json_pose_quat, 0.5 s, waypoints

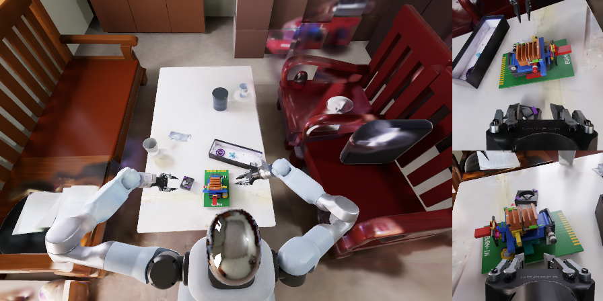R 496 -71 115, 7 74 -67, 97 -20 -11, 32. L 457 264 174, 24 -62 -75, -95 3 -32, 51. Camera -90 32 1383, 53 -3 -85, -3 -100 2
{"right": {"position": [0.496, -0.071, 0.115], "rotation": [0.294, -0.720, -0.562, -0.281], "gripper": 0.032}, "left": {"position": [0.457, 0.264, 0.174], "rotation": [0.121, 0.614, -0.706, 0.332], "gripper": 0.051}}

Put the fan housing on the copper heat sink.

{"right": {"position": [0.570, -0.140, 0.138], "rotation": [0.266, -0.887, -0.337, -0.171], "gripper": 0.033}, "left": {"position": [0.539, 0.254, 0.077], "rotation": [0.107, 0.576, -0.807, 0.079], "gripper": 0.092}}
